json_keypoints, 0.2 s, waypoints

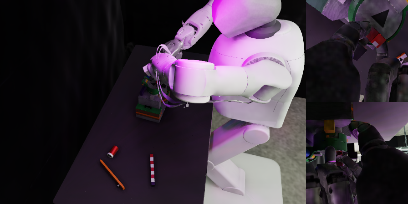R 380 -99 182, 18 46 -87, -74 -52 -43, 37, tips -51 -70 201, -48 -116 200, -28 -77 98, -6 -78 91, 12 -85 82. L 404 15 191, 49 -7 -87, -16 -99 -1, 17, tips -45 84 194, -44 108 193, -26 79 99, -6 81 93, 13 87 83. Camera 227 890 994, 16 -67 -72, -97 -22 0
{"right": {"points": [358.1, -154.3, 286.6, 401.1, -84.4, 194.4, 358.6, -114.3, 169.9], "thumb": [-51.5, -70.1, 201.3], "index": [-48.4, -116.0, 200.2], "middle": [-28.0, -77.1, 98.0], "ring": [-6.4, -77.6, 91.5], "little": [12.4, -84.7, 81.7]}, "left": {"points": [344.7, 23.7, 295.4, 400.8, -3.2, 191.2, 406.5, 33.1, 191.4], "thumb": [-44.7, 83.8, 193.8], "index": [-43.8, 107.5, 193.1], "middle": [-26.3, 79.3, 99.1], "ring": [-6.1, 81.5, 93.5], "little": [12.8, 86.6, 83.1]}}

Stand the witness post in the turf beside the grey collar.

{"right": {"points": [357.8, -153.7, 287.2, 401.9, -83.2, 195.5, 357.3, -114.7, 169.8], "thumb": [-51.2, -70.6, 201.2], "index": [-48.1, -115.2, 200.0]}, "left": {"points": [345.3, 23.4, 296.0, 401.1, -5.9, 191.8, 407.6, 34.8, 192.0], "thumb": [-45.2, 82.7, 194.3]}}
